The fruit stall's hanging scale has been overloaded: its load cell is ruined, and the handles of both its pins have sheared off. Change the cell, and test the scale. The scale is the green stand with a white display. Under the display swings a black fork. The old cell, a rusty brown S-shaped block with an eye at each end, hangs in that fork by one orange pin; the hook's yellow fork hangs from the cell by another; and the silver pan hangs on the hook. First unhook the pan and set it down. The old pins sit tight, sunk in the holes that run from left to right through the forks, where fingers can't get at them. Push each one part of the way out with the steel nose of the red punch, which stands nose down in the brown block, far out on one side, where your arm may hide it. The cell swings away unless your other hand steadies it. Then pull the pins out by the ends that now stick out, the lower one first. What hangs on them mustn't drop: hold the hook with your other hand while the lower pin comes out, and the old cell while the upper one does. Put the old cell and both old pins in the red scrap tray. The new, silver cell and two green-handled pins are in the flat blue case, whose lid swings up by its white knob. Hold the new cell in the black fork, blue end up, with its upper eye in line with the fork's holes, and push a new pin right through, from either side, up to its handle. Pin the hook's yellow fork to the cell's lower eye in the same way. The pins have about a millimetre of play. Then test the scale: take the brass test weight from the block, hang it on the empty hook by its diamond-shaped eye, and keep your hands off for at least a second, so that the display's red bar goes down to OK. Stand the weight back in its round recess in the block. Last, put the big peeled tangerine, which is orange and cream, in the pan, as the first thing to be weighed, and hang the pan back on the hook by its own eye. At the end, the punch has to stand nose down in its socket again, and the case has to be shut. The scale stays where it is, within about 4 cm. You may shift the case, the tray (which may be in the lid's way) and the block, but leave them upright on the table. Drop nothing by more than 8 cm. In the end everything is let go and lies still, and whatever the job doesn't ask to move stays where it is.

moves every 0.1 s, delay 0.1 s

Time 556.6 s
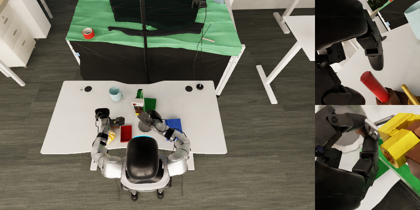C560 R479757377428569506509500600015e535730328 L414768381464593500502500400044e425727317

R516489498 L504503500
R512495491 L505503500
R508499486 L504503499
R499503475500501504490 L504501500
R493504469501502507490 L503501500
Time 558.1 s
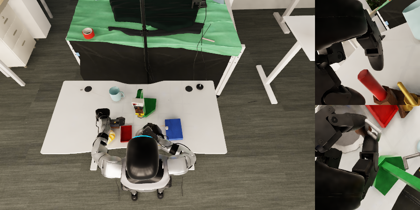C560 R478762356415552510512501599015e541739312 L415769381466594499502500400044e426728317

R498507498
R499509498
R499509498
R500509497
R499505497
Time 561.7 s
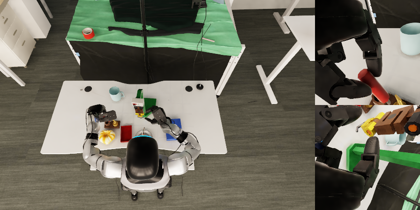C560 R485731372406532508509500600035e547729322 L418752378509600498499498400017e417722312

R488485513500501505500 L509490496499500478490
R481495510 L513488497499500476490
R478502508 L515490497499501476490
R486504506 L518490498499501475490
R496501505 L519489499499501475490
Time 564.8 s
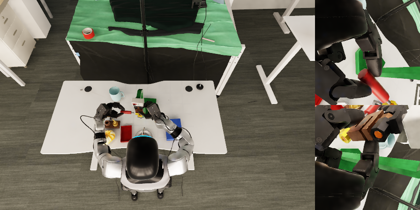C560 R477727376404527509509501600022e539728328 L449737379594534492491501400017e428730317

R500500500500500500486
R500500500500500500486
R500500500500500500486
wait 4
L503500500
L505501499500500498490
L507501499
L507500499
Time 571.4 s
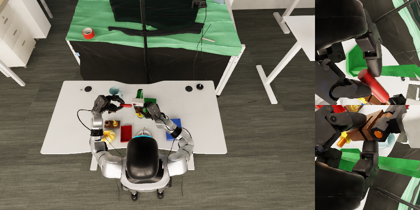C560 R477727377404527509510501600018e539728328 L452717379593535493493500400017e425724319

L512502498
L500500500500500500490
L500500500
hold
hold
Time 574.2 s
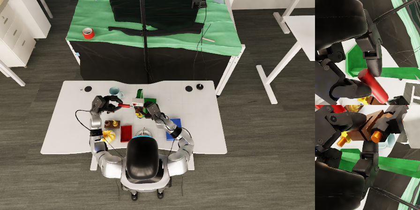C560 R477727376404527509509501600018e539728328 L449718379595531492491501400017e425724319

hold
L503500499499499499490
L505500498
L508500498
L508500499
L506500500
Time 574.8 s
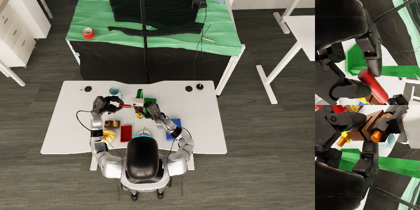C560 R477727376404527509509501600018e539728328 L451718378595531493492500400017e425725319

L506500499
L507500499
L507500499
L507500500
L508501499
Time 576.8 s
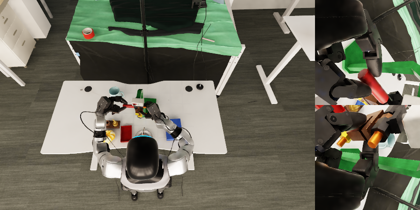C560 R477727376404527509509501600021e540728327 L456718378595531494494500400017e427727319

R530500497499499495512 L485501501500502498490
R526499497499499495509 L484501501
R514506498499498491507 L480503503500499502490
R510515499498497486506 L481504502501499505490
R513522501498497480505 L478509503501498513490
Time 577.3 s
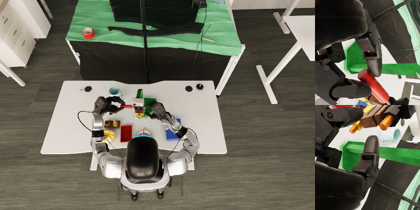C560 R485728376407535506507501600030e546725326 L452719378595530492491500400017e425726319

R513525502497497477505 L480513503501497519490
R509519502498498484505 L481516503501497523490
R507511502498500492505 L482515503501497523490
R505505502499501498505 L481515503502497523490
R504503502500502499505 L480515503502497523490
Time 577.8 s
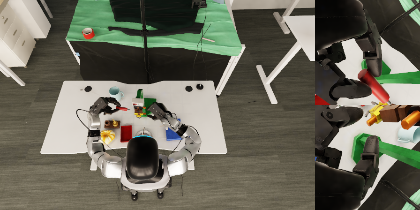C560 R488734376416554501502501600031e547721328 L444725378584555493493498400017e421723317

R504502502500502499505 L479515504502497524490
R504502502500502499505 L479515504501496524490
R502501501500501499505 L479514504502496524490
R502501501500501499505 L479514504502496524490
R502500501500501499505 L479513504503497524490
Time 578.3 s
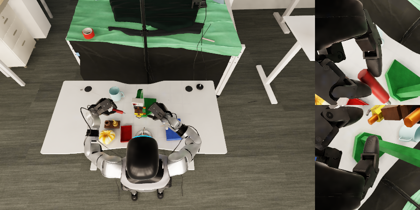C560 R489735376416555502503501600031e547721328 L437733379561579495497497400017e419720316

R501500501500500500505 L478513503502496524490
R501500501500500500505 L478512503503496524490
R500499501500500500505 L478513503503496524490
R499499500500500500505 L477514503502496524490
L476514503502496524490
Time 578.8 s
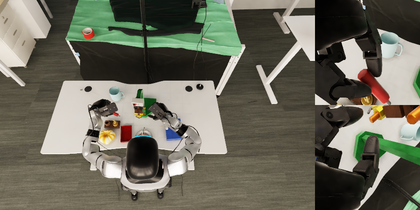C560 R489735376417556502504501600031e547721328 L431739379531595498499498400017e417719315

L475513503502496524490
L475512504503496525490
L475512504503495525490
L475511504503495525490
L475511504504496524490
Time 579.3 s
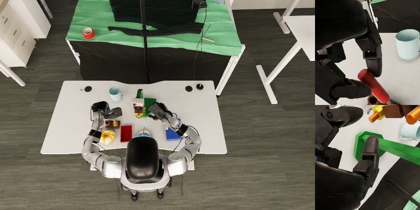C560 R489735376417556502504501600031e547721328 L423747380497600498502498400017e417719315

L476513504504496524490
L481515503503496519490
L484515502502496513490
L487513502502497508490
L488509501502497506490
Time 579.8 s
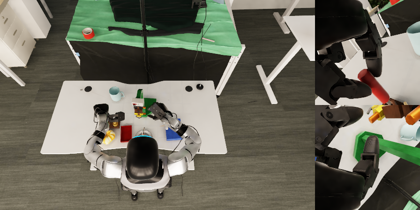C560 R489735376417556502504502600031e547721328 L418754380473596499504500400017e419721316

L490507501502498504490
L491506501501498503490
L492506501501498503490
L493506501501498503490
L493505501502498502490
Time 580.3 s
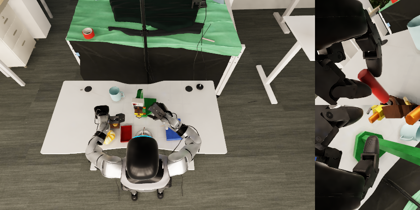C560 R489735376417556502504502600031e547721328 L418759380470595499504501400017e420723316

L492505501502498502490
L492502501501498502490
L493499501501498502490
L493497501501498502490
L494497502
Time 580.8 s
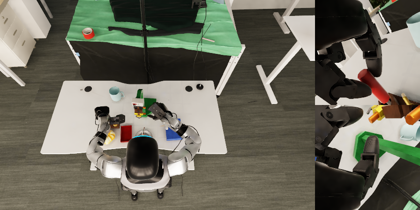C560 R489735376417556502504502600031e547721328 L417761380470595499505501400017e421723316

L494497502
L494497502
L495496502
L496497502
L498498501
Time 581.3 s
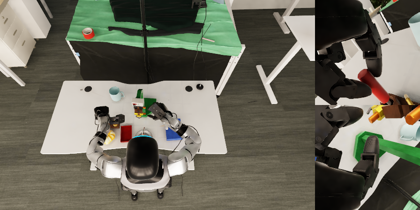C560 R489735376417556502504502600031e547721328 L416761380469595499505501400017e421723316

L498499500
L499499500
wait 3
L499503500500500502490
L499506500500500503490
L499510500499500503490
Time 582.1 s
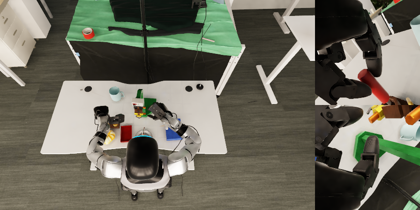C560 R489735376417556502504502600031e547721328 L415760381468595500506502400017e421723316

L501511500
L501510499
L501509500
L502509500
L501510499
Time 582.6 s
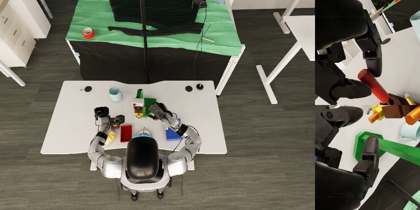C560 R489735376417556502504502600031e547721328 L415764381466594500506502400017e422725317

L501507499
L502505499
L502504499
L503504499
L503503499
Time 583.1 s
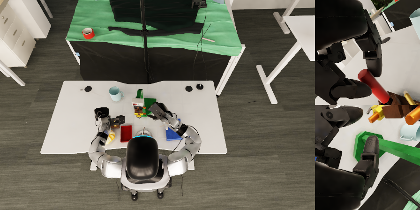C560 R489735376417556502504502600031e547721328 L415765381465594500507502400017e423725317

L503503499
L501502499
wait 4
L500503499
L500505499499499501490
L500507499
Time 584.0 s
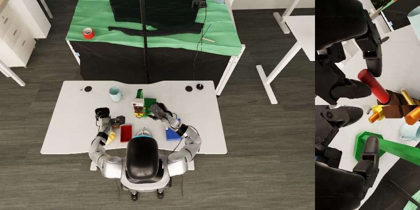C560 R489735376417556502504502600031e547721328 L415766381466594499506501400017e423725317

L499508499
L500506500
L500506500
L500507500
L500505500
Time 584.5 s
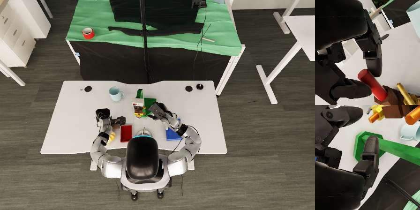C560 R489735376417556502504502600031e547721328 L415769381465594499507501400017e425726317

L500503500
L500503498
L501503498
L501503498
L501503498
L501503498
L501502498
R500500500500500500496 L501502499499501500527
L501502499499501500527
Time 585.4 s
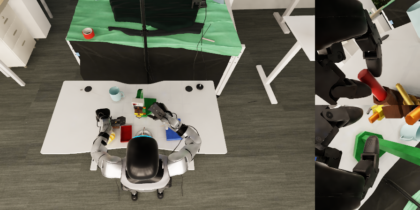C560 R489735376417556502504502600031e547721328 L415769381465593499507502400017e425726318

L500502499499500500521
L498498501501499500515
L498497501501499500511
L499497502501500500508
L499497502501500500507
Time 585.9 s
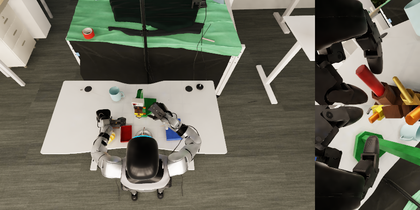C560 R489735376417556502504502600031e547721328 L416771380465594498506500400032e425727318

L498498501501500500506
L499498501501500500506
R494503500501500502500 L502484501501500498505
R488507501501500503500 L505470500500500495505
R489507501 L506472500500500495505
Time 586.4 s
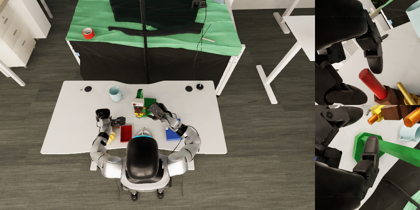C560 R487735376416554502503501600031e546721328 L415767380465594499506501400034e424726317

R489511502500502502500 L514483499500501489505
R486512501500502503500 L519489498500501484505
R490510501 L522488498500501480505
R497506501 L523489497500502478505
R501504501 L524490497499502477505
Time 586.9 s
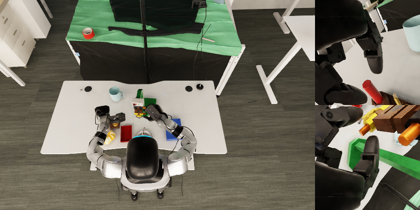C560 R482738376413550503504501600031e542725328 L421759380483599500505500400034e421724316

R501504500 L524490497499501477505
R500504500 L524489498500501477505
R500503500 L525490497500502476505
R500503500 L526490497500502476505
L526490497500502476505
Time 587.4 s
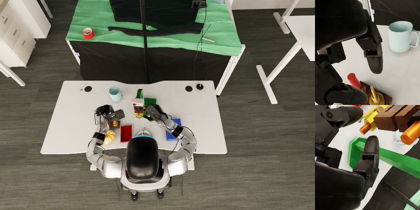C560 R482738377414550504505501600031e542725328 L431755379516599500504499400034e421725314

L526490498500502476505
L526489497499502476505
L526489497499502476505
L526489497500502476505
L525489497500502476505
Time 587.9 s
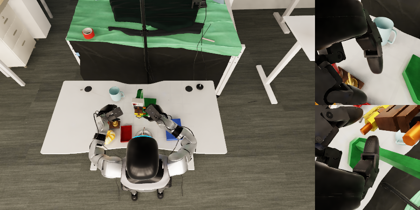C560 R482739377414551504505501600031e542725328 L441751379549587499502498400034e423728314

L525489497500503477505
L525489496500503477505
L526489496500503477505
L525489496499502476505
L525488496500502476505
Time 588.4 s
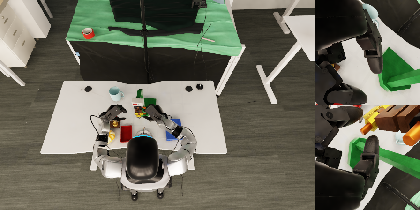C560 R482739377414551504505501600031e542725328 L452746378575567498499499400034e427731313

L525489496500502476505
L525489496500503477505
L527492496500503480505
L526495496500502484505
L524498496500502488505
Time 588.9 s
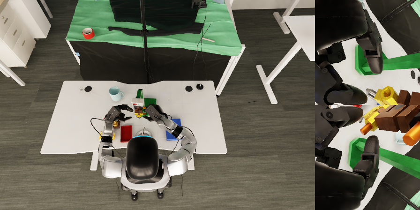C560 R482739377414551504505501600031e542725328 L462742378592540497497500400034e432735313

L518498497500502492505
L515499497500502495505
L514502497500501497505
L515502496500502498505
L515503496500502499505
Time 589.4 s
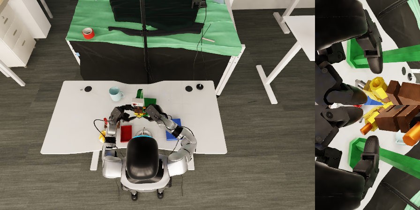C560 R482739377414551504505501600031e542725328 L468742378595532497497500400034e436737313

L514502496500502499505
L514503496500502499505
L513503496500502499505
L511502496500502500505
L508501496500502500505
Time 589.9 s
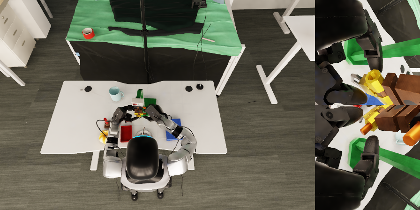C560 R482739377414551504505501600031e542725328 L471743377595530497497500400034e438738313

L507501496500502500505
L506501497500502499505
L506501497500502499505
L506501497500502499505
L505500497500502500505
